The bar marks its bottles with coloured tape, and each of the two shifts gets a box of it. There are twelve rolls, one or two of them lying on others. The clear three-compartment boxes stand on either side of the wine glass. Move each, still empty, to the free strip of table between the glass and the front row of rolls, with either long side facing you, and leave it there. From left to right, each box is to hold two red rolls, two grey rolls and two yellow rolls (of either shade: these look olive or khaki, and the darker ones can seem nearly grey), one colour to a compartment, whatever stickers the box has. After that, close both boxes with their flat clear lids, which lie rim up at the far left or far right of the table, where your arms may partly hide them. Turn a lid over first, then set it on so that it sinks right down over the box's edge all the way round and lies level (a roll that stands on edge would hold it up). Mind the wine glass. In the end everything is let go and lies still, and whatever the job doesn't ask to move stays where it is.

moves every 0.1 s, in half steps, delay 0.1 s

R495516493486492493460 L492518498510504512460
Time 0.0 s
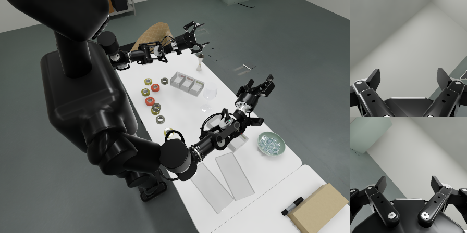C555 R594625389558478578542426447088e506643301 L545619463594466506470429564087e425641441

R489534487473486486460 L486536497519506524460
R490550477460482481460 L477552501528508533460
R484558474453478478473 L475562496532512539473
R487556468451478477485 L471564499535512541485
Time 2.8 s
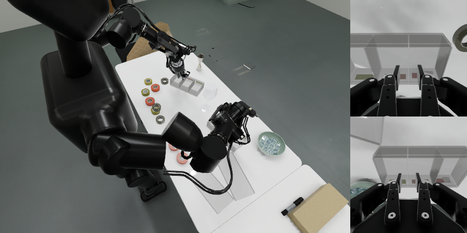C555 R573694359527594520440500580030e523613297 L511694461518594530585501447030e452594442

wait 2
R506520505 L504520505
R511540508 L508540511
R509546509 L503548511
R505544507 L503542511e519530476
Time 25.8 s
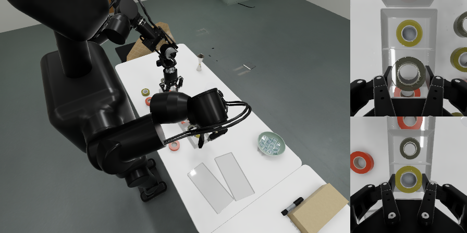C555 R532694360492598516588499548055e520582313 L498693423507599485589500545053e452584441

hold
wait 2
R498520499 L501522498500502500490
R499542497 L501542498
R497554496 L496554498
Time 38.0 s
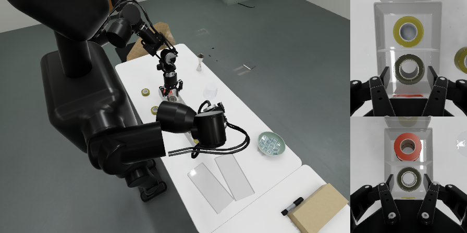C555 R524698374479590538588501547061e523595308 L497698422506599485590501544061e452587441

R459426519504504500500 L465440529
R410450530511508501500 L426474556
R377472533513508505510 L400502570501496503510
R377482533512510506510 L402510566500496500510
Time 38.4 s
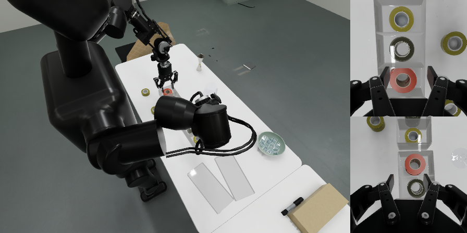C555 R513686379481588543590498543062e523587306 L488688430507599485590500544063e444577445

R380502543512510506507 L400526558500498500507
R382518553512510506500e502568535 L398536548
R391538562513510509500e496592550 L397550529496496503500
R395552567514512512500 L395560520
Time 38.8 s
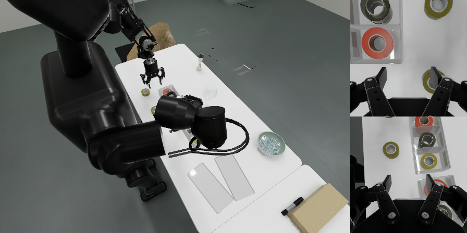C555 R492687390483582554594497534070e522595310 L468694441508599486590499544070e432577453

R411564571513512509500 L418554507
R417570576513510509500 L437544499
R438560562511508506500 L471522496
R454546546506508505500e461582523 L486508497
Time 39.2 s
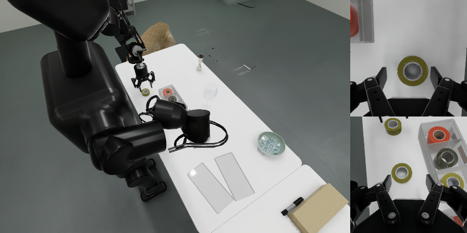C555 R476699405485575564597499525070e517613322 L454703443507599485589500546070e427581457

R475524523e478552504
R488510505
hold
hold
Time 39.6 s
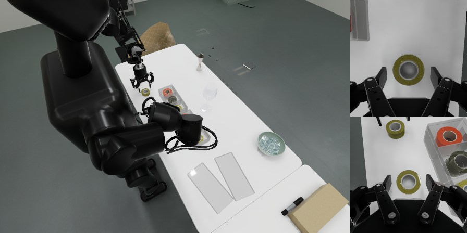C555 R472703409485574566598500522070e513622324 L453704443507599485589501546070e427582457

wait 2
R498514499 L500514500
R498528499 L500528500
R498530499 L497528501
R498522499 L498520499
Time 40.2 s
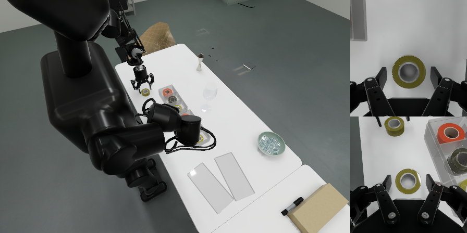C555 R472706409485574566598500522070e512624324 L453707443507599485589501546070e428584458

R498512499500498500460e495520488 L500510500502498501460
R498504499500498500460e498516487 L500504500502498501460
R501502498500502500460 L499500502500500500460
R501502498500500500460 L500500500500500500460
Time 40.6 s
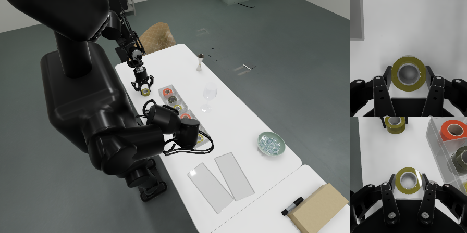C555 R472708410485574566597500523054e511627323 L453709443507599485589501546055e429586458

R499502497500500500460 L500502500500500500460
R501502498500500500460 L499502502500500500460
R501468498 L499468502
R501432498 L499434502
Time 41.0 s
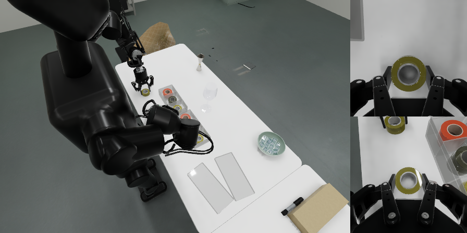C555 R471708409485574566597500523054e512626322 L453708443507599485589501546055e429585457

R528412485 L530418486
R555414463503496499490 L556418466
R585448441501496498490e545450413 L584448447
R600478433502496496490e536460401 L599480436501504498490
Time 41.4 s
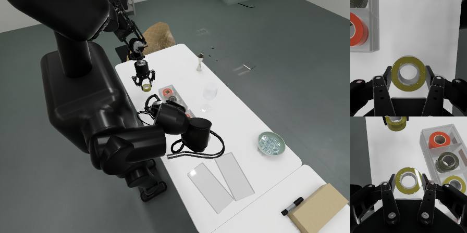C555 R478693403483574565597501525054e519617315 L460694438507599485588501547055e427576455

R604500421498498499490 L601496431
R603500420500496500490 L599500432e569528468
R607496425 L597502431501504498490e565532466
R610498424499498497490 L598502429
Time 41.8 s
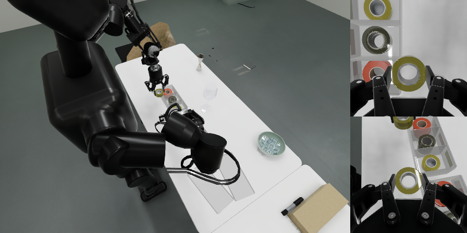C555 R496692388479574564596501529054e523609296 L480693425507599485589501546055e442578448

R608498423499496497490 L598502429
R610498424502498496490e492484437 L599502432
R607498425502498496490e490492445 L578500446500502500490
R602502422501498498490 L559500461
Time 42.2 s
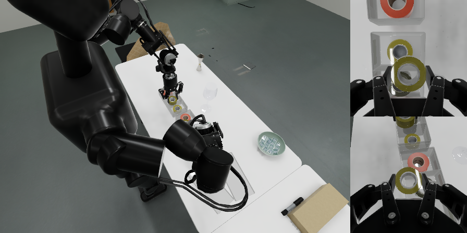C555 R517692372477574564594500533054e523603284 L499693411507599485590501544055e454584438

R582500439 L529500484
R563502454498500499490 L508500493
R532500478
R513500493
